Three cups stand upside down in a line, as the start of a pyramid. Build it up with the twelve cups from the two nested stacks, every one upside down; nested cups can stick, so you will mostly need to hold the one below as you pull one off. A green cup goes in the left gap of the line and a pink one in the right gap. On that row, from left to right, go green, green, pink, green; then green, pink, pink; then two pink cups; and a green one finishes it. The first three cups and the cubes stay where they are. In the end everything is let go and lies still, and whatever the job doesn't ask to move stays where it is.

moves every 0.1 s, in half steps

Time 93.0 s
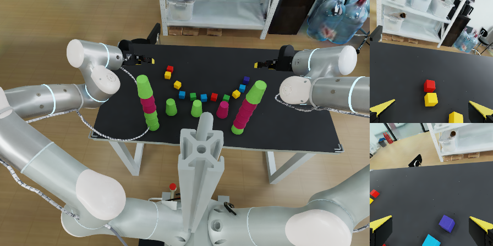C559 R592695446451560563587538531085e649598312 L452696454555560559584459464085e364616328

R500474500500498496500 L497494480506512500500
R500446500498494494500 L493490458512522497500
R494418500500492494500 L486488449510522493500
R492404503502494494500 L484490449508520495500
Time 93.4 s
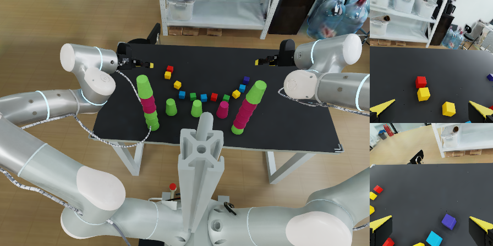C559 R591688445451565559587535534085e649596307 L452694447564555553576461448085e357619323

R490412501502494494500 L485486455508518495500
R474422494502492494500 L487486455510520495500
R461428489502492494500 L487488453510520497500
R455436485501492492500 L487490455510518497500
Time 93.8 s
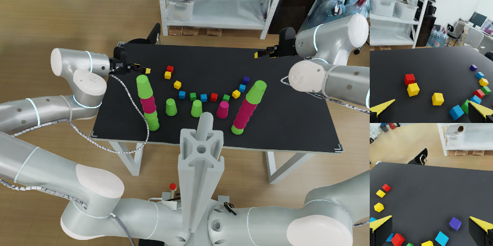C559 R586675443452568555587531538085e649592301 L450692438574549546566464434085e351619314

R446448480499492492488 L487488457510520497500
R438460474499492492488 L489488453510522497500
R436466474500492494493 L485488457510518499500
R432474471497490492500 L485490457508518501500
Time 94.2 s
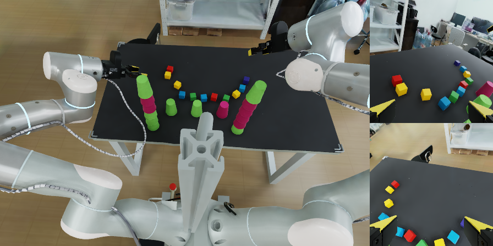C559 R575668438453571552587527541073e647590298 L449689429582544537553468421085e350615306

R430480471497490492500 L487490455510522501500
R426480471499490492500 L483490459510518501500
R426484469499490492500 L483490459510518501500
R426484467497490490500 L485490455510520501500
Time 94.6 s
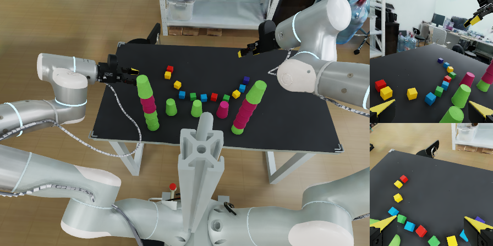C559 R564665433454574549586524545073e643587298 L449687421587540528540474412085e355606300

R428484469497490490500 L481494461508518501500
R426478473499490492500 L477496461508518501500
R426478473499490492500 L477494463510518501500
R428480471499490492500 L476494466510516501500
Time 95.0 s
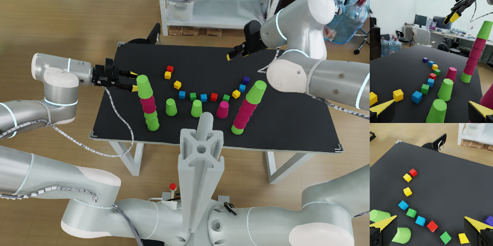C559 R551663427456578544585520549073e638585298 L447685411591537516525480405085e362598294

R426480471497490492500 L479492463510518501500
R424480471497490492500 L481492463510518501500
R426478475499492492500 L482492467510518499500
R426480471499490492500 L482492465510518499500
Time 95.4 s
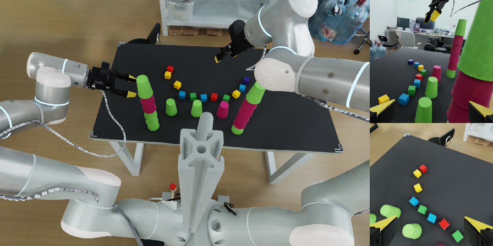C559 R537660421458582539583516554073e630582298 L446683401594535503507489401085e366594291

R426480469499490492500 L481490463510520499500
R426480473499490492500 L482492465510518501500
R426480471499490492500 L482490467512518499500
R424480471497490492500 L483490461510520499500
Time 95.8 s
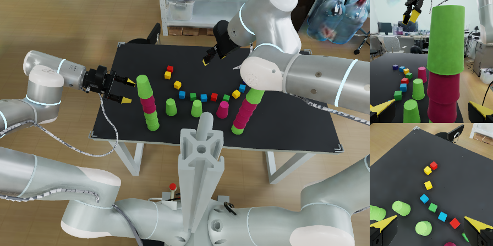C559 R524657416461585535580513559073e623580299 L444681392594534490491496400085e368593289

R426480471497492492500 L484490465510518499500
R424476473499492492500 L487494485506508502500
R424478471499490492500 L492498501
R426480471500490494500
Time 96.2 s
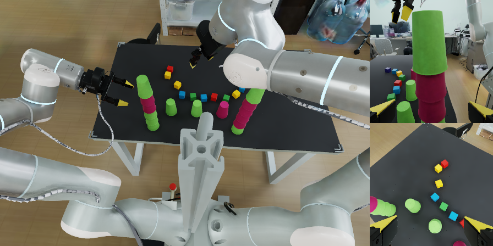C559 R511654410464588531577510563073e614578300 L442680389593534486485500401085e369592288

R426480471500490494500
R426482471497490492500
R426482471499490492500
R424480473499490492500
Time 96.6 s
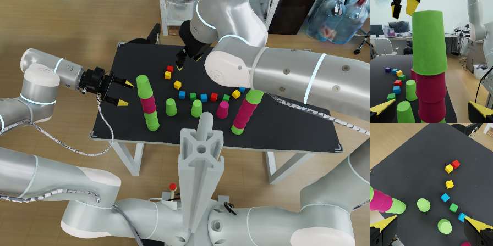C559 R499652405467591527574507567073e605578300 L442680389593534486485500401085e369591288

R424482469497492492500
R424482473500492494500
R424482471500490494500
R424486469497490492500
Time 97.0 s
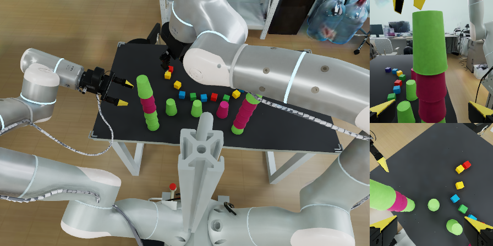C559 R486649399471593523571504571073e595578301 L442680389593534486485500401085e369591288

R424486471497492492500
R422488471500490494500
R424490469500490494500
R432492471498492494500
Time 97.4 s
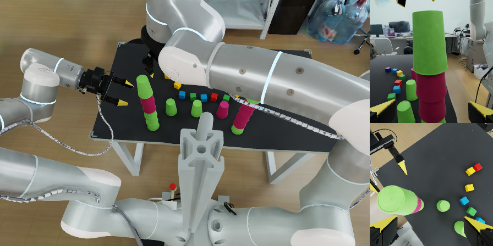C559 R473648393475595520567502574073e585579303 L442680389593534486485500401085e369591288

R449494482500494496500
R457496487500496496500
R465498486500496496500
R463498487500496498500
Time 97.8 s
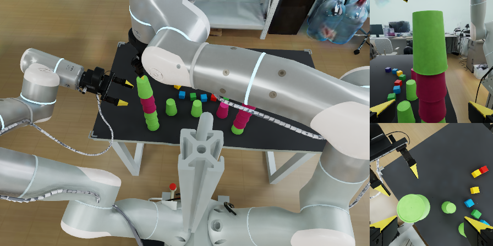C559 R466647391477595519565501576073e578581303 L442680389593534486485500401085e369591288

R469498486500496498500
R475498490
R479498489498498498500
R483500491
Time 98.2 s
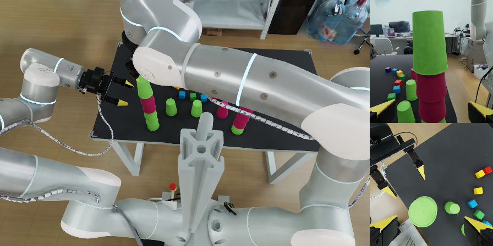C559 R462647389478596518564500577073e574582303 L442680389593534486485500401085e369591288

R484498495500498500500
R487500493
R487500493500498498500
R487500493
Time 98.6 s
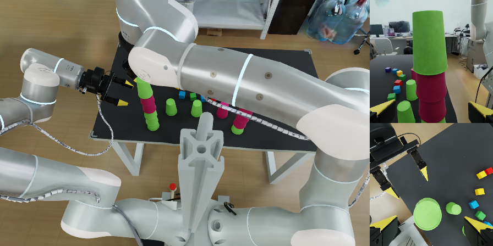C559 R460647388479596517563500577073e572582304 L442680389593534486485500401085e369591288

R488498495
R494500496
R496500496
hold
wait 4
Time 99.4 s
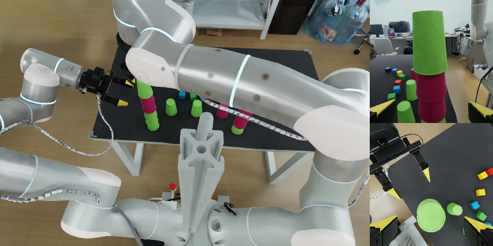C559 R459647388479596517563500578073e571583304 L442680389593534486485500401085e369591288

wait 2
R496520504 L528502496
R491542509500498500500 L558502494
R498566506 L583500484500506496500
R504576506 L589500482500506496500
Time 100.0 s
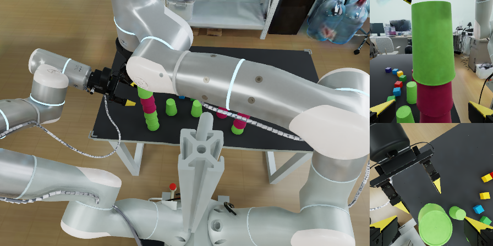C559 R456652388477596518562500579073e570583304 L449681390593536488487500401085e368592289

R508566503 L575498485500504496500
R510542503 L555498482500506496485
R508524503 L539498487500504496485
R506508506500500500468 L524500492500502498469
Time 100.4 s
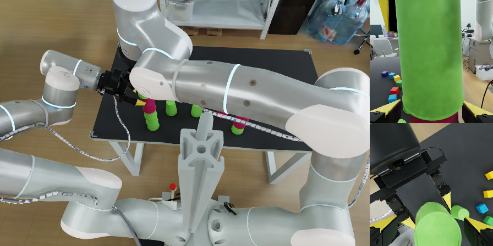C559 R457661388478596517562500579073e570584305 L459681389593535487486501401071e365595290

R506504506500500500468 L514500493498502498476
R506502506500500500481 L506500496498502498487
R502502500500498500494 L504498498500502498493
R502490500500500500494 L504498498500502500493
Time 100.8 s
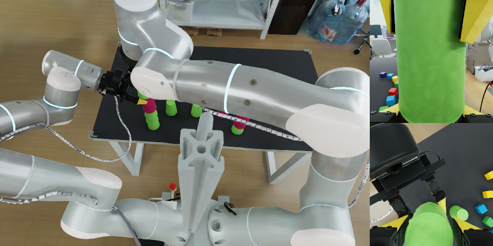C559 R457661389478596517562500579047e570584305 L461681388593534486485500401054e365595291

R502478500500500500494 L504498498500500500493
R500464502500500500504
R498458502
R496460502
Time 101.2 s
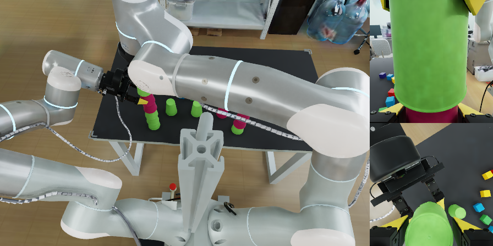C559 R458656389479596517562500579047e570584305 L461681388593534485485500401054e365595291

R500470502
R500476502
R500480502
R500482500 Le492506501
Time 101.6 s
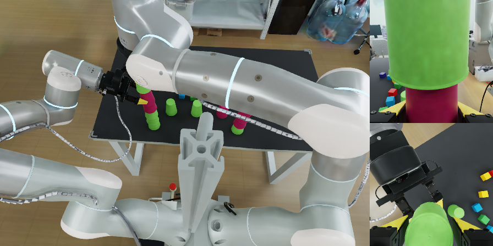C559 R458652389479596517562500579047e570584305 L461681388593534486485500401054e365595291

R500482500 Le492508501
R500484500
R500484502
R502488500
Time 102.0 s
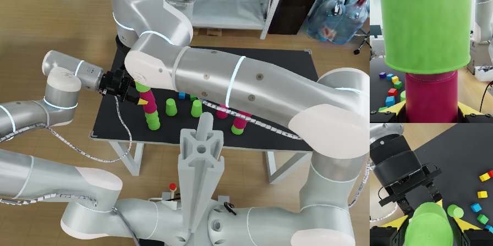C559 R458650389479596517562500579047e570584305 L461681387593534486485500401054e364596291

R500492500
R502494500
R502496502
hold
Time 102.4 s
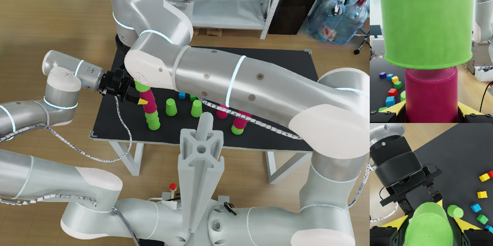C559 R457649389478596517562500579047e570584305 L461681388593534486485500401054e364596291

hold
hold
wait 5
R502500528 L500500500500500500514
R504500554 L500500500500500500506
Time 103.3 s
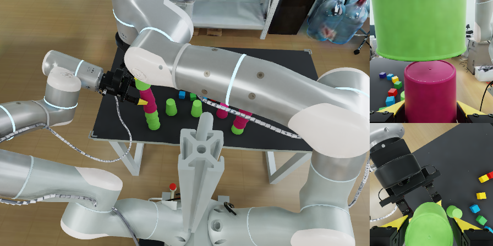C559 R458648391478596517561500579047e570584306 L461681388593534486485500401060e364596291

R511510573 L500500500500500500526
R518522579 L500500500500500500522
R519526573 L500500500500500500513
R530540556 L500514500
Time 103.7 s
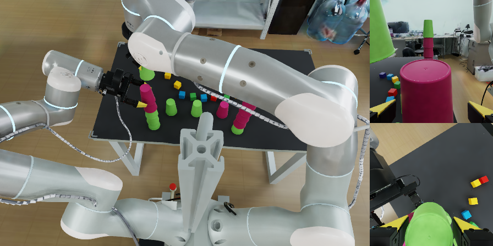C559 R460651405478596517561500579047e568588312 L461681388593534486485500401084e364596291

R539552541 L502528500
R546558531 L504532498
R551560518 L506544494
R555562508 L506554494
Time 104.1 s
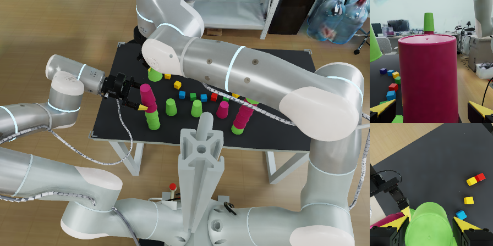C559 R468660410477596518561500579047e572588315 L461688388593535487485501401084e360600294

R554564498 L508556493
R556566496 L508532493
R556566496 L506510494
R556566496 L502502496
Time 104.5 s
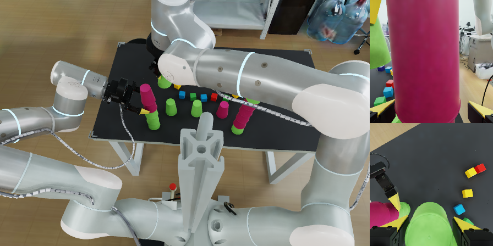C559 R477671410477596518561500579047e579586315 L462694388593534486485500401084e357604298

R556566496496500500500
R556568494
R556566496
R552570494
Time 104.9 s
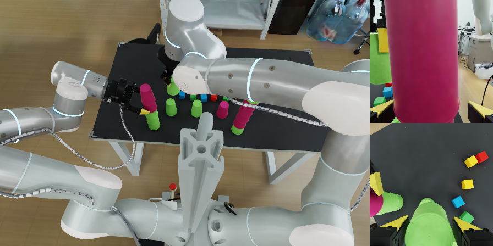C559 R484681409476596517561501579047e584585315 L462694387593534486485500401084e356604298

R548572495
R546572495
R540576495
R532580496
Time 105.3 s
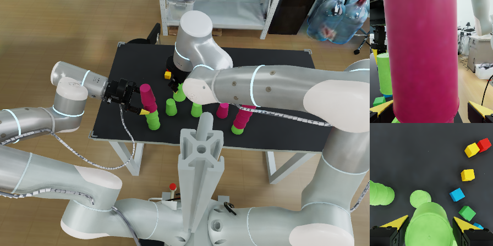C559 R492695409476595517561501579047e585586317 L462694387593534486485500401084e356604298

R530582494
R524588492
R516586495
R514580495
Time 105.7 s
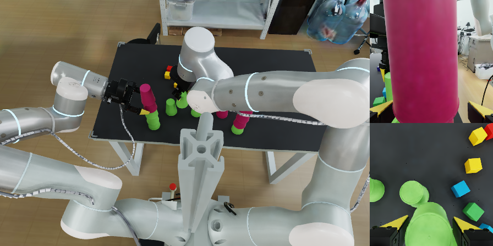C559 R494708409476596517561501579047e583589320 L462694387593534486485500401084e356604298

R512558495
R508548495
R504542498
R506544496
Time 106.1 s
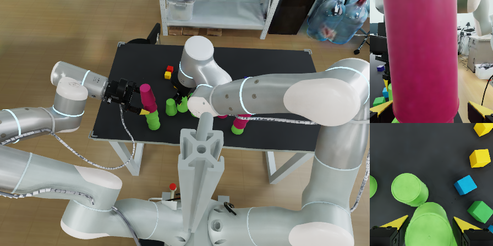C559 R495716409476596517561501579047e580591323 L462694387593534486485500401084e356604298

R506538498
R504532498
R504524498
R504522498
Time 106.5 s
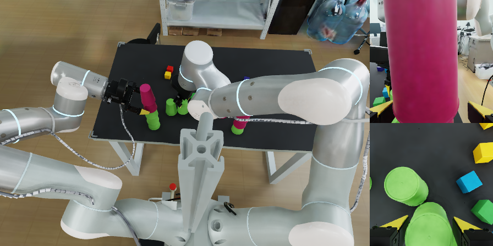C559 R495720409477596516561501579047e578592324 L462694387593534486485500401084e356604297

R504520498
R504520498
R504520498
R504518498
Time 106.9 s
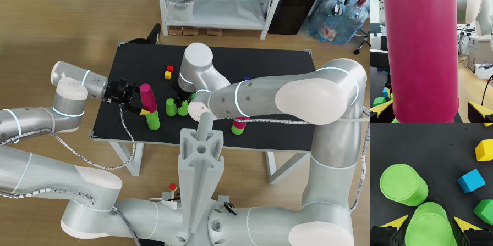C559 R495723409477596516561501579047e577593325 L462694387593534486485500401084e356604297

R504514498
R504510498
R502506500
R502506500
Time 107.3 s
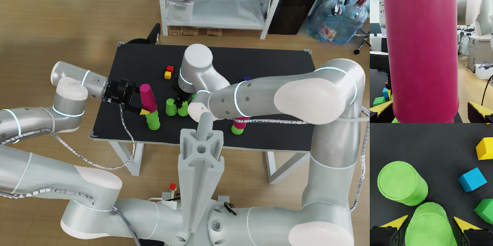C559 R495724408477596516561501579047e576593325 L462694387593534486485500401084e356604297

R502504500
hold
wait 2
R502506502
R504508504
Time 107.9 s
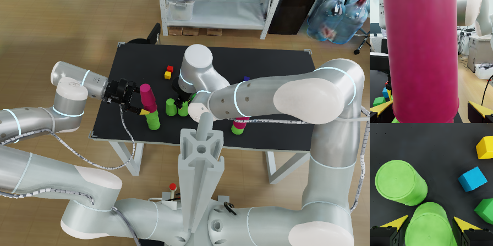C559 R495725409477596516561501579047e576594326 L462694387593534486485500401084e356604297

R506508504
R504504502
hold
hold
hold
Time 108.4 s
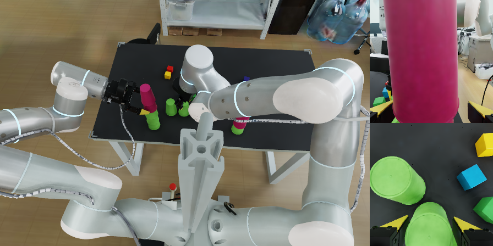C559 R496725409477596516561501579047e576594326 L462694387593534486485500401084e356605298

R498500500500500500518 L502500504500502500486
R498500500500500500518 L503502508500502500486
R498470500500500500511 L503500508500500498469
R500440500 L502500504500500498476
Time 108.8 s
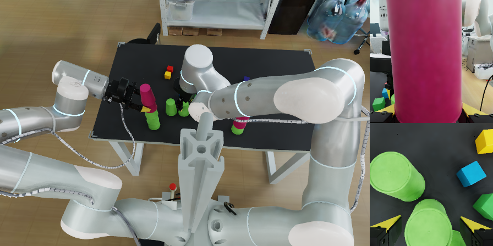C559 R497724408479597515562501579064e577593325 L462694388593534485484500401057e355606299

R486414501500496500500 L500502502500500500488
R476406498498494498500 L500502502500500500494
R470408498498494496500 L500502502500500500494
R464410495498492496509 L498502502500500500494
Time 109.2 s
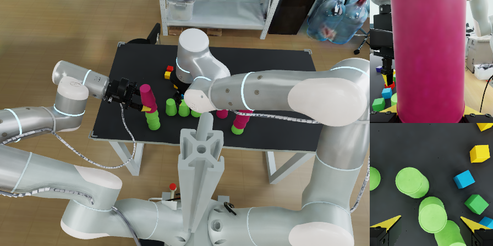C559 R496710407483598511558501581065e582590322 L462694388593533485484500401054e355606299

R457414491498492496509 L498502502500500500504
R455416489498492496505
R453416487498492494500
R453418485498494494500
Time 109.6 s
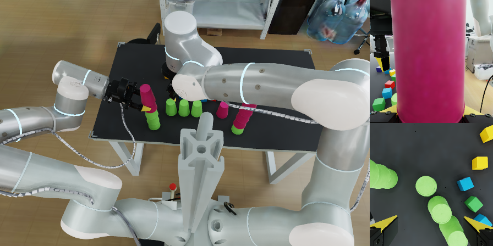C559 R491696404489599507555501584072e580589319 L462694388593533485484500401054e355607299

R451422485500492496500
R451424483498492494500
R453424483498492494500
R449424486498492494500
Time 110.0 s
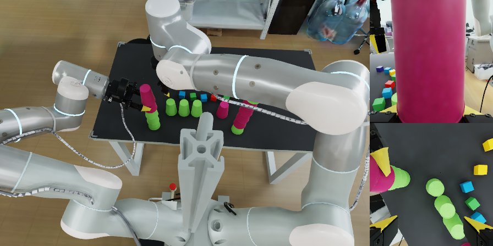C559 R484683401495600503550500587072e575589318 L462694388593533485484500401054e355607299

R451426481498492494500
R447426484498492494500
R449428482498492494500
R440434480498492496500
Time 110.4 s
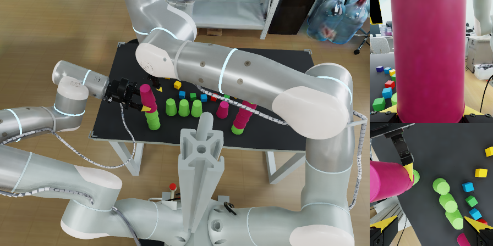C559 R477670397501600499546500589072e567591317 L462694388593533485484500401054e355607299

R438444476498492494500
R442454476498494494500
R453468481
R459486485498496498500
